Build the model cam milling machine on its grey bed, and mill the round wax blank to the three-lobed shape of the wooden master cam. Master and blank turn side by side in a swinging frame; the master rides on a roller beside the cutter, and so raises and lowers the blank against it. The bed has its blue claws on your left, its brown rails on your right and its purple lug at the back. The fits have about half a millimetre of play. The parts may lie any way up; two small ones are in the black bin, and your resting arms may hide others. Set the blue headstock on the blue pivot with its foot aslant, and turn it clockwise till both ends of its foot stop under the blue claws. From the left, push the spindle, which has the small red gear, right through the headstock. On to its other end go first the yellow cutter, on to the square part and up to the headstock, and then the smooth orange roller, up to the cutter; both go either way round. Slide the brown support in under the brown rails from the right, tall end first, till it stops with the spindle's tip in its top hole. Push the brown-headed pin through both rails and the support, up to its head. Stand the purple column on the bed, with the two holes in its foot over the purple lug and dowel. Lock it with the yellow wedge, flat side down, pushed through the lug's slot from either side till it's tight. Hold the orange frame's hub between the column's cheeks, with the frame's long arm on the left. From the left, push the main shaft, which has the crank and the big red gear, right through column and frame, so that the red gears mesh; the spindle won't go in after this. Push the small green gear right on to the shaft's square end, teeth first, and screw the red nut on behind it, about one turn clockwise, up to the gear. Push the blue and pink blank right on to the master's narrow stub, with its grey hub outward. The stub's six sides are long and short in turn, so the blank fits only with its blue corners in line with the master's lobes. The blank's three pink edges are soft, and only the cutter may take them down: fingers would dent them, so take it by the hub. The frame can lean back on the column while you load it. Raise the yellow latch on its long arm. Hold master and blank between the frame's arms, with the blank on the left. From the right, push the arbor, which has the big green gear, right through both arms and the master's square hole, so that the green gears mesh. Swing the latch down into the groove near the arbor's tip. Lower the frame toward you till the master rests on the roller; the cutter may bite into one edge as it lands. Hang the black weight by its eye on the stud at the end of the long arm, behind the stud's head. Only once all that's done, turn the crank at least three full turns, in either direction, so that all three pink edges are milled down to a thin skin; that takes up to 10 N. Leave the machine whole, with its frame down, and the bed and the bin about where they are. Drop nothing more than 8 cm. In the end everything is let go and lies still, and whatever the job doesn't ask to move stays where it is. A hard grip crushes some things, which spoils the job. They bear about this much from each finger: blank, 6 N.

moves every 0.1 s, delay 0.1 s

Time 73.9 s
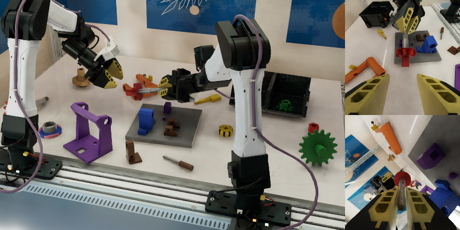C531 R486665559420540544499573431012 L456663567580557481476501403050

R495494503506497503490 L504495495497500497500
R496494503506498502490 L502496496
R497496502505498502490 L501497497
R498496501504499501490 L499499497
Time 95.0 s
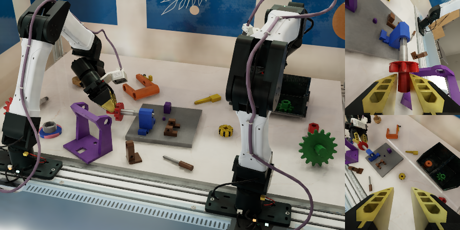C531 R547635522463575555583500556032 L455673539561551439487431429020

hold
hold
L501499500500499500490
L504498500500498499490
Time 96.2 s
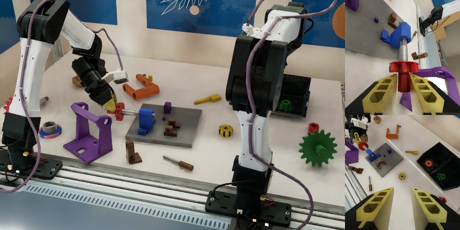C531 R547635522463575555583500556032 L456673539560553440489431428020

L511499500500499497490
L510499500500499497490
L510499500500500497490
L509499500500500497490
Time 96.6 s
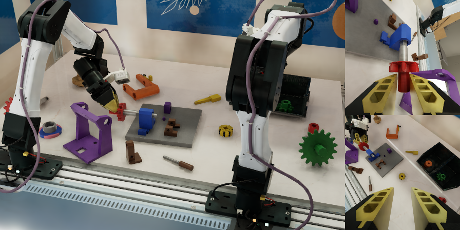C531 R547635522463575555583500556032 L457673538560553440490431428020

L509499500500500497490
L509499500500500497490
L509499500500500497490
L509499500500500497490
L509499500500500497490
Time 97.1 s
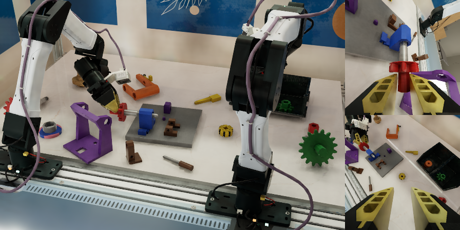C531 R547635522463575555583500556032 L458673538561553440489431428020

L508498500
L506498501
L504499501
L504499502
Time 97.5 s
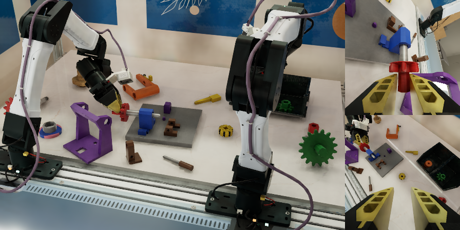C531 R547635522463575555583500556032 L459673538561552440488432428020

L504499501
L504499501
L504499501
L503499502
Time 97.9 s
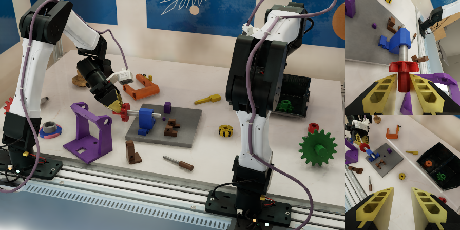C531 R547635522463575555583500556032 L460673538561552440488431428020

L505499501
L506499501
L509499501
L510499500
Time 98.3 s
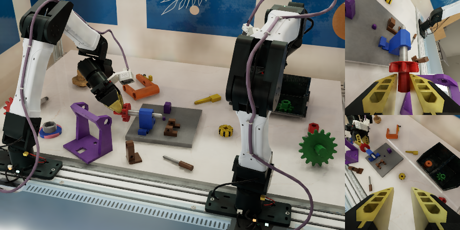C531 R547635522463575555583500556032 L461673537561552440488431428020

L509499501
L510499501
L511499501
L512499501
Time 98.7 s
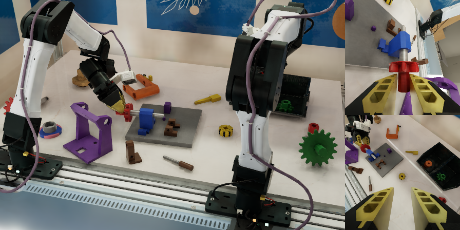C531 R547635522463575555583500556032 L463673537562551440490430430020

L514500501
L514500500
L514500501502501498490
L514500500502501498490
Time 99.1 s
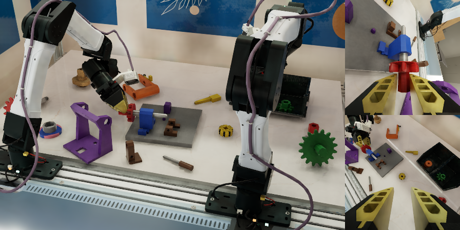C531 R547635522463575555583500556032 L465673537562551440490430430020

L514500500502501498490
L512500500
L509499501
L507499501
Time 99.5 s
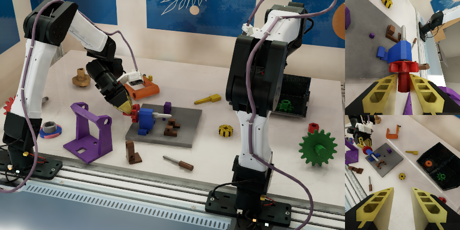C531 R547635522463575555583500556032 L468673536562551440489431429020

L507499501
L507498502501500498490
L507498502
L507497502501500497490
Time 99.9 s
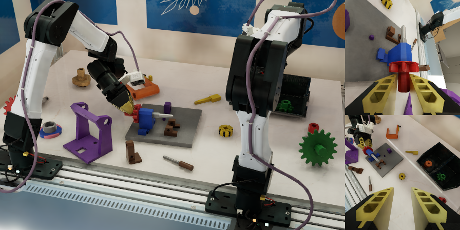C531 R547635522463575555583500556032 L469673536562551440489430429020

L507496502501500496490
L507496503501500496490
L507496503501500496490
L507496502501500496490
L507496503501500496490
L507496503501501496490
L506496502501501496490
L506497502501500496490
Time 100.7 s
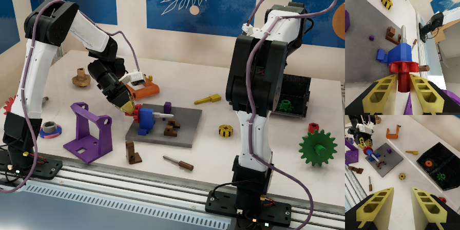C531 R547635522463575555583500556032 L469673536562551440489431429020

L506497502501500496490
L506497502501500496490
L503498502501502498490
L500500501500503500490
hold
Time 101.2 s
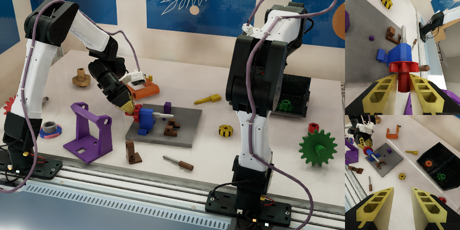C531 R547635522463575555583500556032 L469673536561552440489431428020

L500500501499503499490
L500500501499504499490
L500500501499505499490
L500500502499506498490
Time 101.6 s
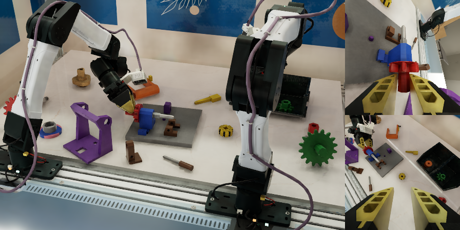C531 R547635522463574555583500556032 L469673536558553438488431429020

L500501501499505498490
L500501501500504497490
L500501500501500496490
L500501499502497496490
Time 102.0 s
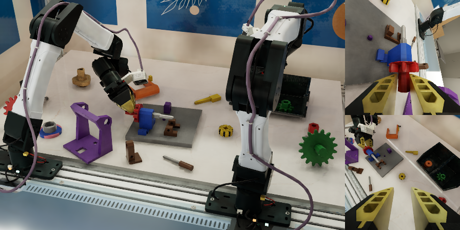C531 R547635522463574555583500556032 L469672537556552436487429431020

L500501499502497496490
L500501499502497497490
L500501499501498498490
hold
